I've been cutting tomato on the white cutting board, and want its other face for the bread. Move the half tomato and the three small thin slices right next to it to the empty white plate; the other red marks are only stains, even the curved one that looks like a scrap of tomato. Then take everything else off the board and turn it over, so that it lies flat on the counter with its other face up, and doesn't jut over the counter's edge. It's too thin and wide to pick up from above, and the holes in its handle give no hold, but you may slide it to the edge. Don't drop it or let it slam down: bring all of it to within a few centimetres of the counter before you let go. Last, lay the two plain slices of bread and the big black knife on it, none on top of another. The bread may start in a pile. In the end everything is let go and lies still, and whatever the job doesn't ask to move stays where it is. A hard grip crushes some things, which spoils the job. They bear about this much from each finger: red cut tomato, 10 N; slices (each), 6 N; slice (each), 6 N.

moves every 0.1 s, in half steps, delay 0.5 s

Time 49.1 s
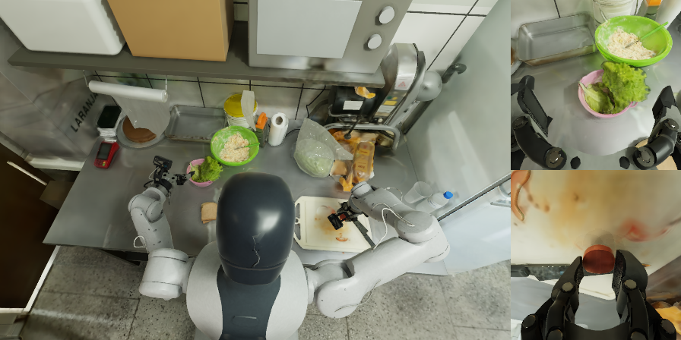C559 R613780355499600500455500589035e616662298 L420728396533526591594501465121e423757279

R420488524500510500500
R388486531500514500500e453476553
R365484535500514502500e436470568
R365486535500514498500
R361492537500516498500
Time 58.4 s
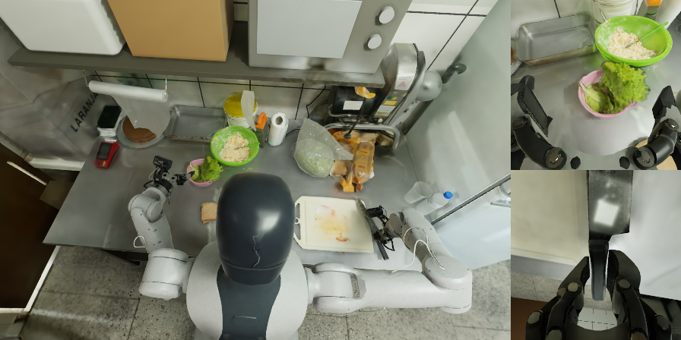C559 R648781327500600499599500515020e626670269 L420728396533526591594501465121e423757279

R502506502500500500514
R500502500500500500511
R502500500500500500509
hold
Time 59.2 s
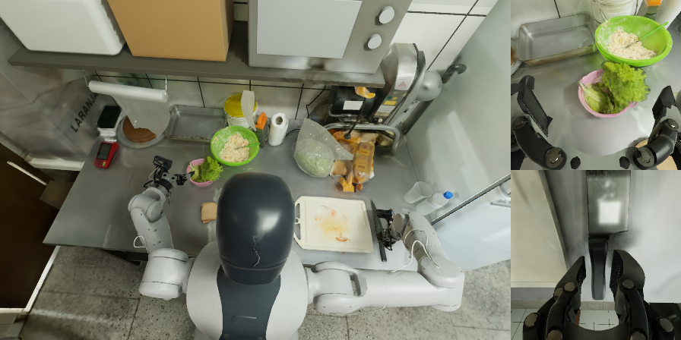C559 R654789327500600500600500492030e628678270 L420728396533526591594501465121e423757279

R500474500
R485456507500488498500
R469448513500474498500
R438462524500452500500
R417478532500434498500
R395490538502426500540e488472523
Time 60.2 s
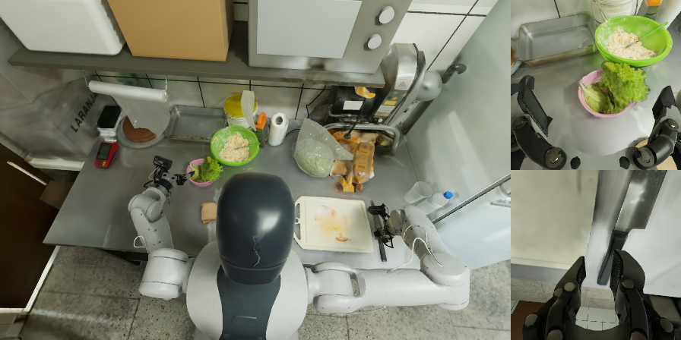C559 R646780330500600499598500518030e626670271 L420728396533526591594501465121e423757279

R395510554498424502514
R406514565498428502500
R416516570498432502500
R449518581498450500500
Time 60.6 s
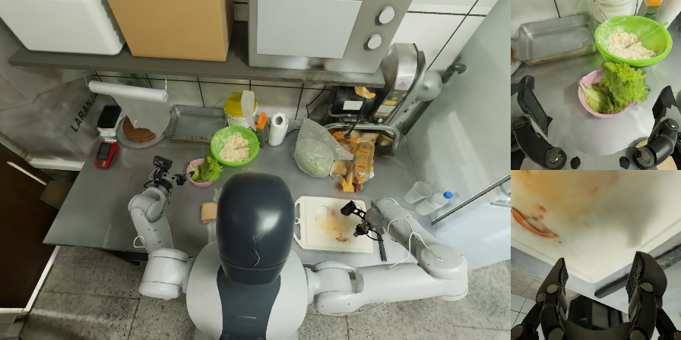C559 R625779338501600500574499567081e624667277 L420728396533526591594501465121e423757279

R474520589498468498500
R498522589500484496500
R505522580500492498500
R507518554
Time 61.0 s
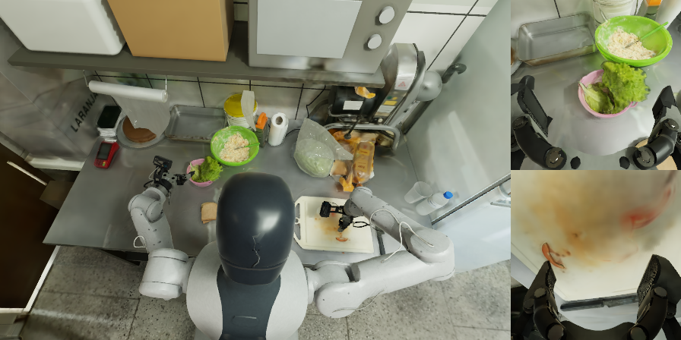C559 R606781350500600501529499596102e622670289 L420728396533526591594501465121e423757279

R503512534
R501506514
R499502506
R498500500
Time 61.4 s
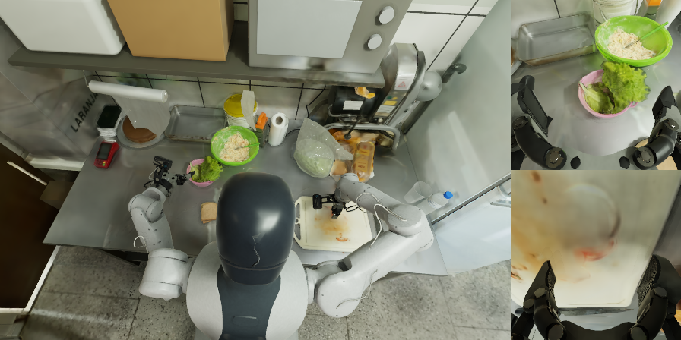C559 R601784368500600500509500600102e614671307 L420728396533526591594501465121e423757279

hold
hold
R496504500490500501500
R494506501480500502500
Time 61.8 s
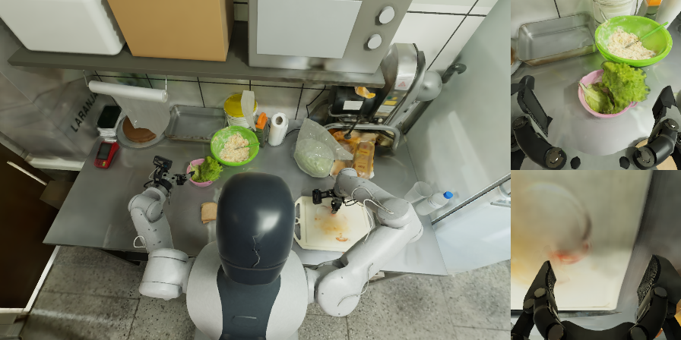C559 R602786374500600500508500600102e611673313 L420728396533526591594501465121e423757279

R496514498482498502500
R495520494486498501500
R498516476492500499500e481492516
R495508466e492474499
R499498446
R496498432
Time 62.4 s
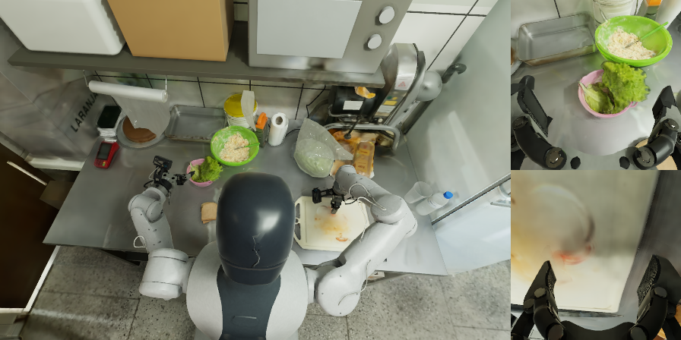C559 R602787373499600492508509599102e608674316 L420728396533526591594501465121e423757279

R495500424
R495500422
R495500420
R495500420e522478458
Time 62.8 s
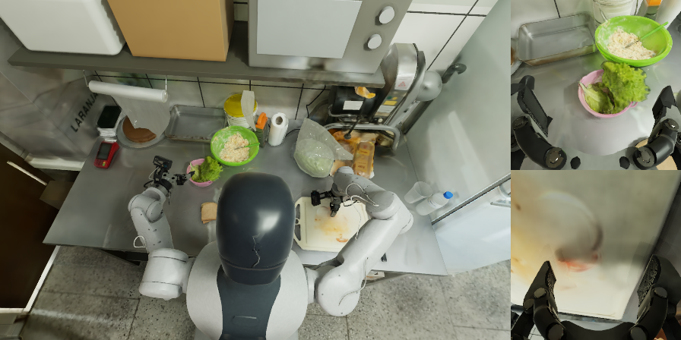C559 R601789369499599488508512599103e606673318 L420728396533526591594501465121e423757279

R495500426e518480460
R495500428
R497500448
R497502464
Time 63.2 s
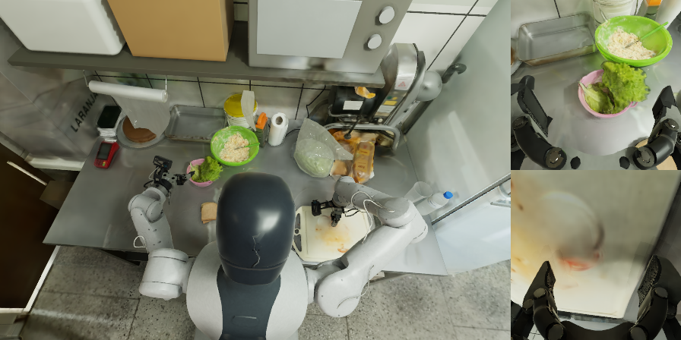C559 R600789355500599488507512599103e611669310 L420728396533526591594501465121e423757279

R500502480
R499502488
R501502492
R501502492
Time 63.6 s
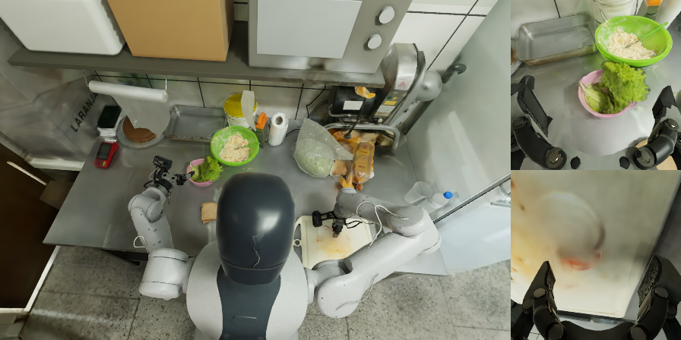C559 R599788343500599488507512599104e615665303 L420728396533526591594501465121e423757279

R501502492
R499502492
R499502494
R499502494
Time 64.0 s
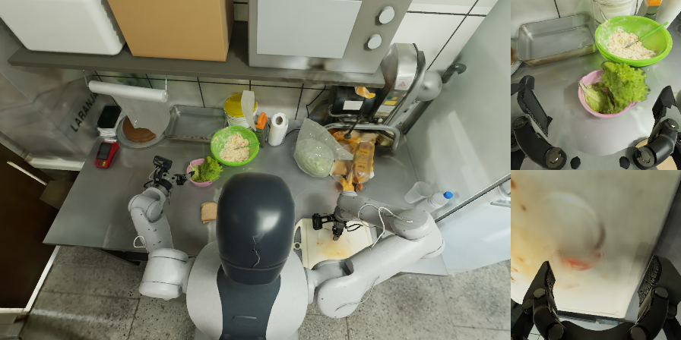C559 R599788340499599488508512599104e616665300 L420728396533526591594501465121e423757279

R499502494
R499502494
R500502496
R500502496
R500502496
R500502496
R500502496
R500502496
R500494498
R500486502
R501464508510508499460
R501444516520514498460
R499446516522514498460
R499456514520512498473
R497474510512506501485
R499486510506502501495
R501494510
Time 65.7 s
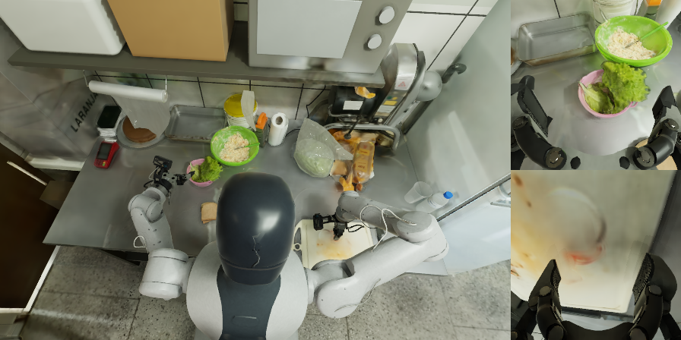C559 R599784339500599489511511599081e617663297 L420728396533526591594501465121e423757279

R501496510
R499496510
R501496510
R501496508
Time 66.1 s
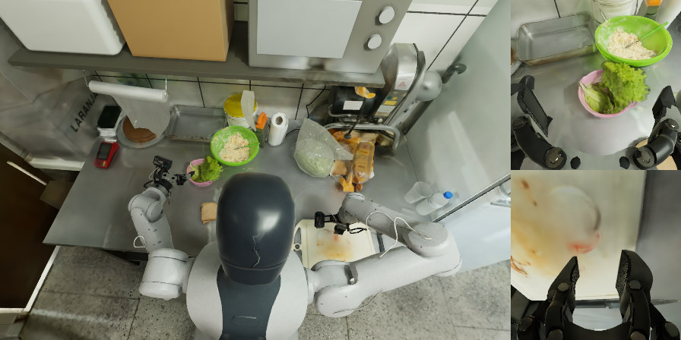C559 R599778339500600498518502598046e618659288 L420728396533526591594501465121e423757279

R501496506
R500498504
hold
Re515520487
Re527542471
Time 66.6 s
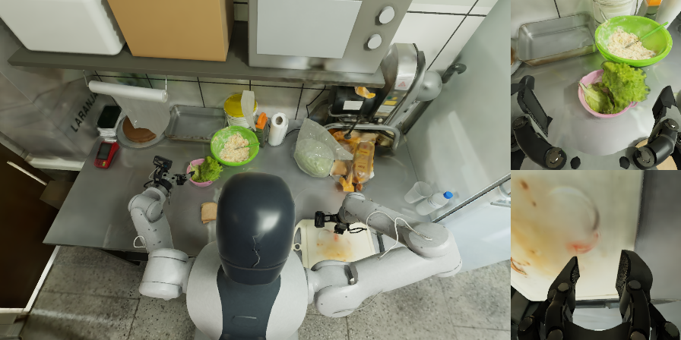C559 R599778340499600499518501598046e618659288 L420728396533526591594501465121e423757279

Re533556465
Re531562463
Re531570461
Re530578459
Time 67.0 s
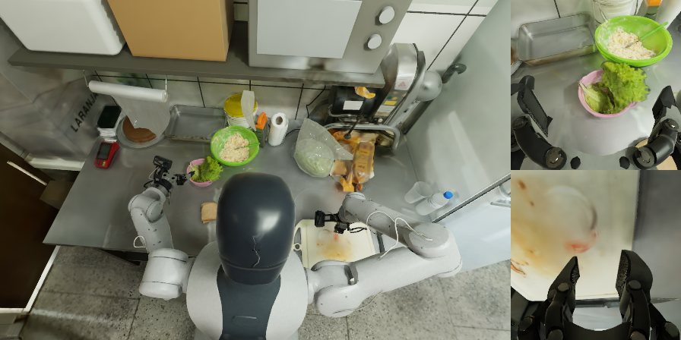C559 R599777340500600499518501598046e619660287 L420728396533526591594501465121e423757279

Re526584459
Re522588460
Re518592460
R504500500e512594461
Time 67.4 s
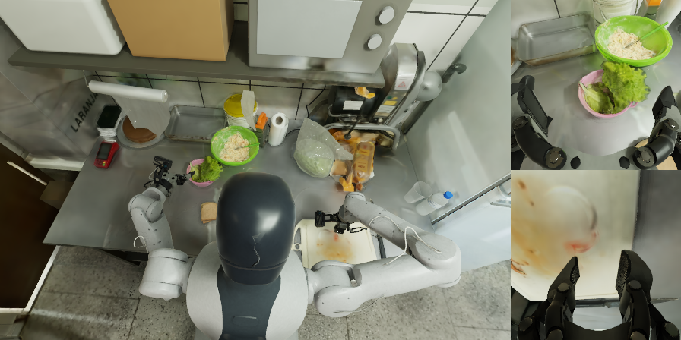C559 R599778340500600499518501598046e624668282 L420728396533526591594501465121e423757279

R508500497
R517500492
R518496496
R512496501
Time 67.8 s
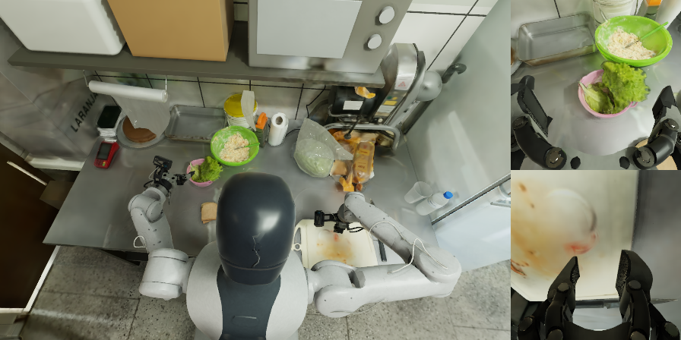C559 R598778341499600500517501598046e627679277 L420728396533526591594501465121e423757279

R512496499
R514496499
R509492505
R505490510
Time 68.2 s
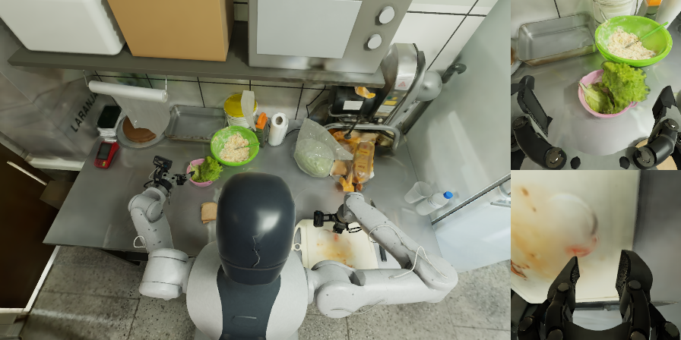C559 R597778340498600499517501598046e629687274 L420728396533526591594501465121e423757279

R503494506
R502498502
hold
hold
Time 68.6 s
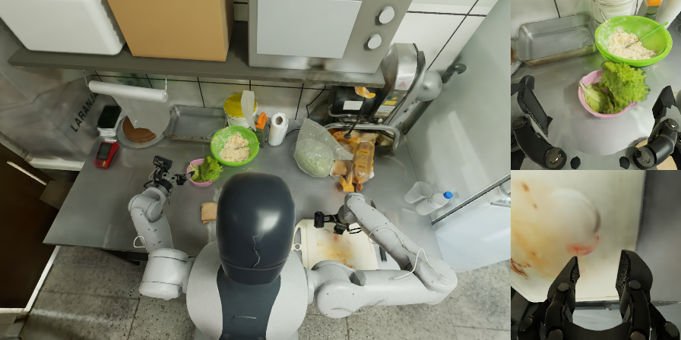C559 R598778340499600499518502598046e629688273 L420728396533526591594501465121e423757279

hold
hold
hold
R500498496508496503500
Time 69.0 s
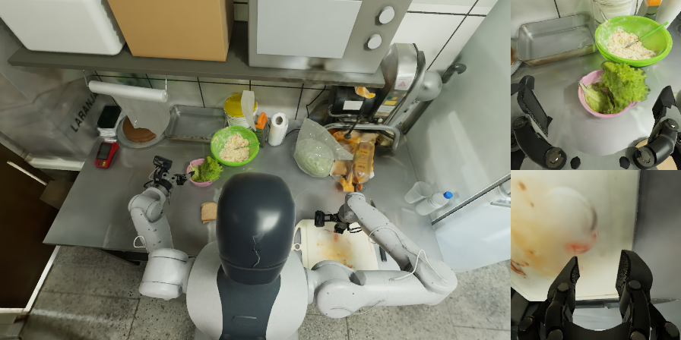C559 R599778340499600500518501598046e629689272 L420728396533526591594501465121e423757279

R499498490517492508500
R492494481532484521500
R492492475545478530500
R503492449555468533500e453476320
R513492424561462534500e436458305
R515488406569454534500e417444305
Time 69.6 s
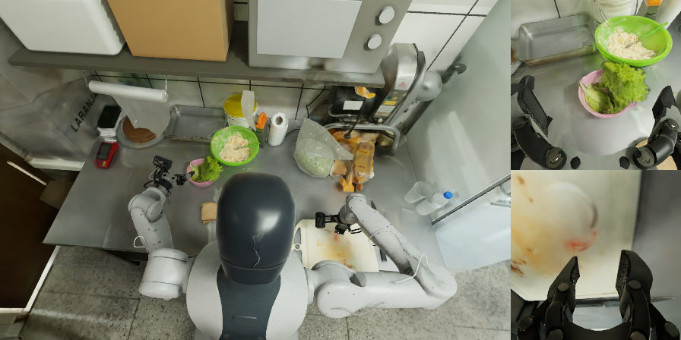C559 R600777340499600503515497599046e629693268 L420728396533526591594501465121e423757279

R513486386577444531500e409438318
R507492355584436522500e398438329
R500500323589430512500e396448349
R489512296587432504500e398468373
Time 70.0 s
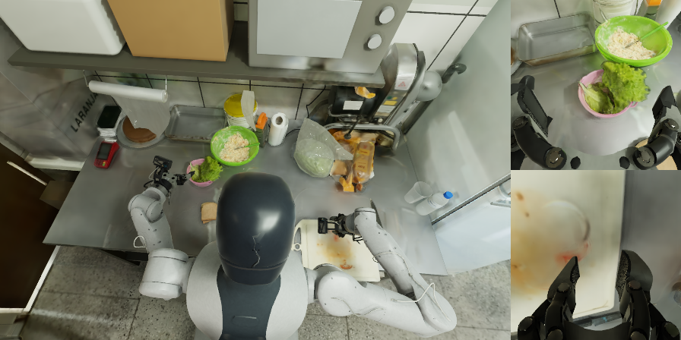C559 R596777341482595527508474596046e625700249 L420728396533526591594501465121e423757279

R478522291580440499500e408498402
R481524299570470495500e397512407
R489524314560500494500e385522412
R501520337546538498500e359520411
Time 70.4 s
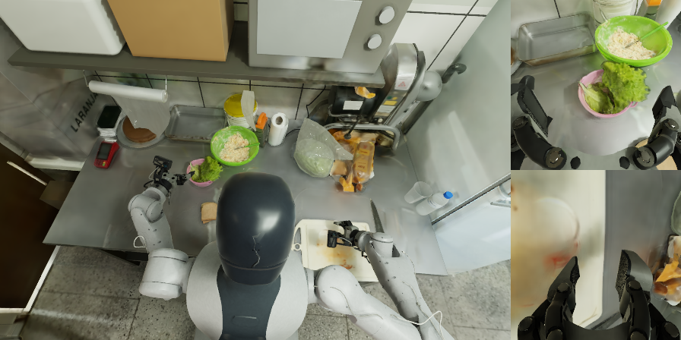C559 R599773338464572559502437578046e617697229 L420728396533526591594501465121e423757279

R512516368530562503500
R511526403529554507500
R507544423533540507500
R502560458531520507500e443614511
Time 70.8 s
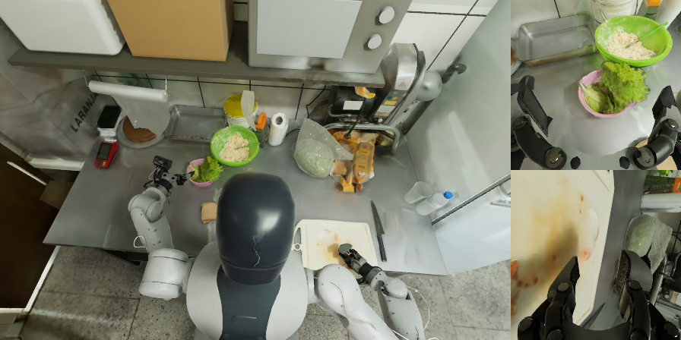C559 R598774310448540576485409538046e601695212 L420728396533526591594501465121e423757279

R500568480525506508500e463624530
R506546499518504504500
R505532506510502501500
R500514504e485530511
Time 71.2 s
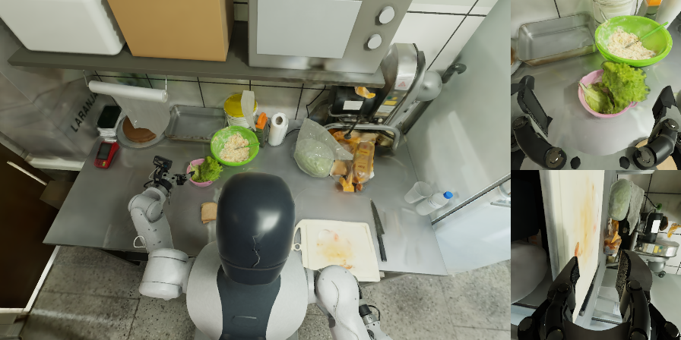C559 R599778285476517596495401516046e578702201 L420728396533526591594501465121e423757279

R500506504e484516505
hold
hold
hold
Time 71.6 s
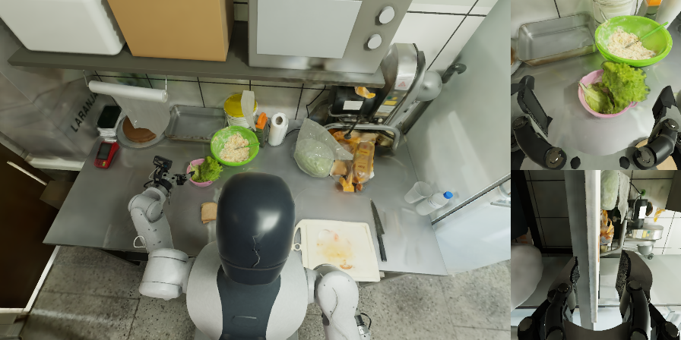C559 R599788280481501598500400501046e571720204 L420728396533526591594501465121e423757279

hold
R497500510
R496500518
R492498539
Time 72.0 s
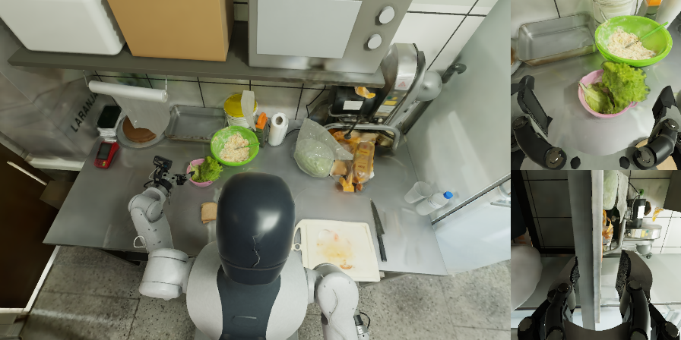C559 R599789281481500598500400500046e570723205 L420728396533526591594501465121e423757279

R487500553e469524507
R485496560e461530512
R494494561
R494494547
R493494533
R496498516500500500460e478514506
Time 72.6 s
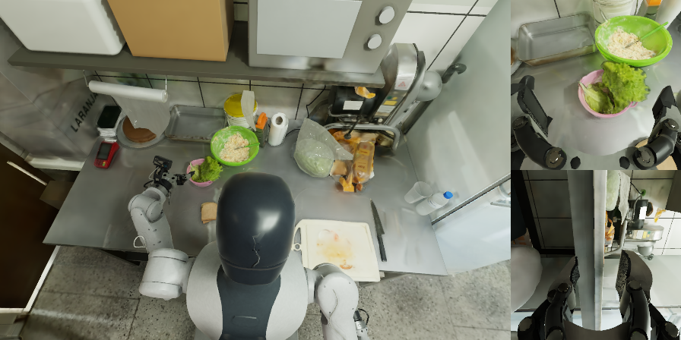C559 R598790286481501598500400501046e569724206 L420728396533526591594501465121e423757279

R497498506500500500460e478512506
R502496502502502500468
R500498502502502500488
R500498502500500500489
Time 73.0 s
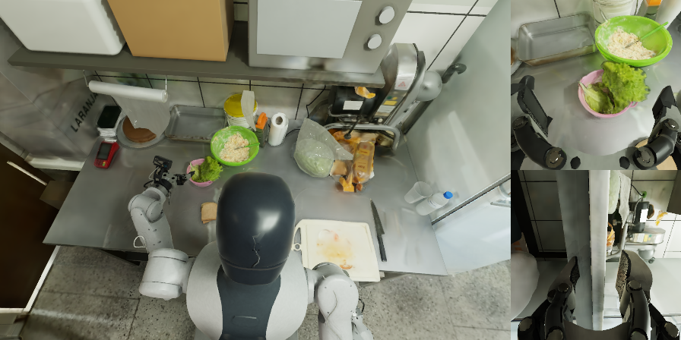C559 R596790296481500598499400500046e564729208 L420728396533526591594501465121e423757279

R500498502500500500488
hold
hold
hold
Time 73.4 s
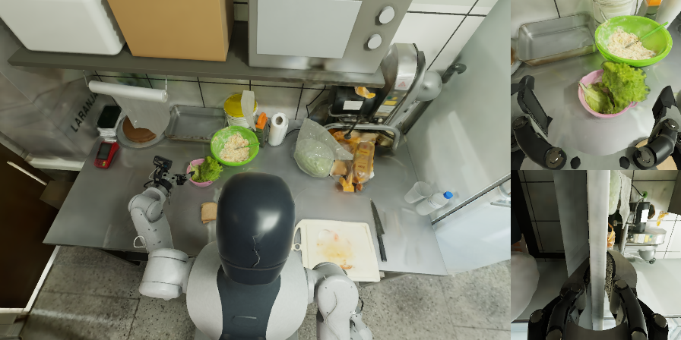C559 R596790297481500598500400500012e562731208 L420728396533526591594501465121e423757279

hold
R500490500
R500482500
R500462504501500508490
R499446506502500518490e487476485
R497430510505502532490e492466481
R493422515506502542490
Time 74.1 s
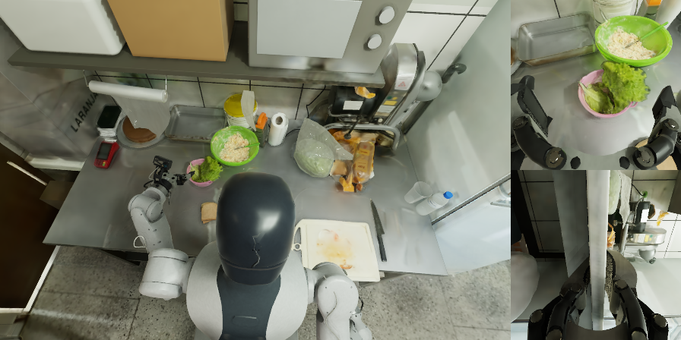C559 R596789297481500598500400500012e561730208 L420728396533526591594501465121e423757279

R490416517505498550490
R488412519505498554490
R486412519505498556490
R486414517505498558490e508446481
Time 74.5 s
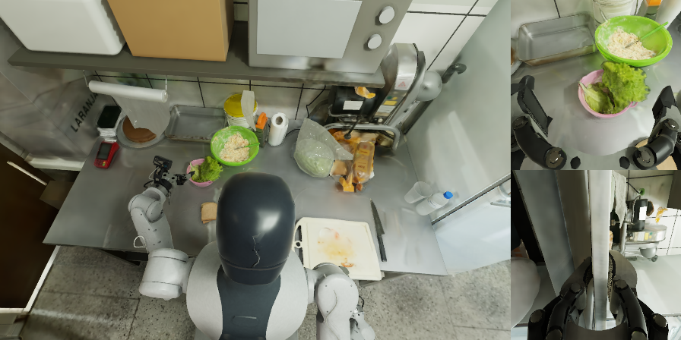C559 R596781298482498598510400500012e561726206 L420728396533526591594501465121e423757279

R487420515508500560490e506448483
R483428516508498560490
R483438516506498560490
R485442513506498560490
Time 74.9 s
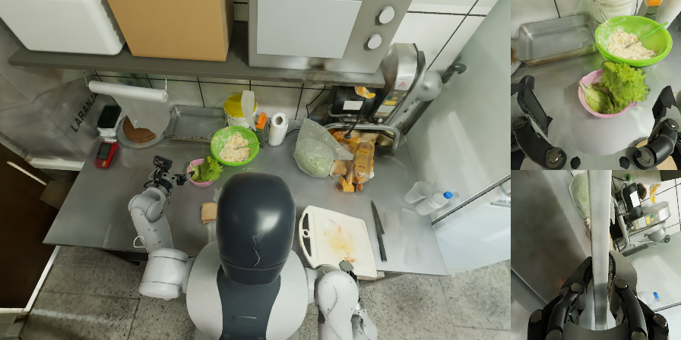C559 R595765302485489598546411497012e561717202 L420728396533526591594501465121e423757279

R487454509508500560490
R487462507508500560490
R488474503508500560490
R486482501508500560490
